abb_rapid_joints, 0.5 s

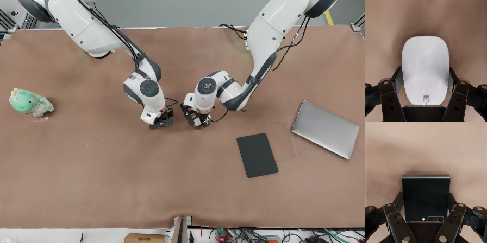R joints 24 40 17 -105 -20 143 37, 489 -108 8, 0 0 -100, 30 -95 0, 72. L joints -24 40 -19 -105 21 143 10, 485 107 11, 0 0 -100, -90 -43 0, 62. Camera 826 27 938, -33 -2 -94, 0 100 -2
T_ROB_R: MoveAbsJ [23.6,39.6,17.0,-104.5,-19.7,142.9,36.6], vmax, fine, tool0;
T_ROB_R: g_MoveTo 72.2;
T_ROB_L: MoveAbsJ [-23.8,40.0,-18.9,-104.9,20.6,142.8,9.7], vmax, fine, tool0;
T_ROB_L: g_MoveTo 61.8;

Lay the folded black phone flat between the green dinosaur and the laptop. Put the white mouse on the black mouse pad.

T_ROB_R: MoveAbsJ [16.9,28.3,19.4,-115.5,-16.7,143.0,31.4], vmax, fine, tool0;
T_ROB_R: g_MoveTo 32.4;
T_ROB_L: MoveAbsJ [-18.1,33.3,-19.1,-107.2,16.3,139.0,7.7], vmax, fine, tool0;
T_ROB_L: g_MoveTo 21.7;
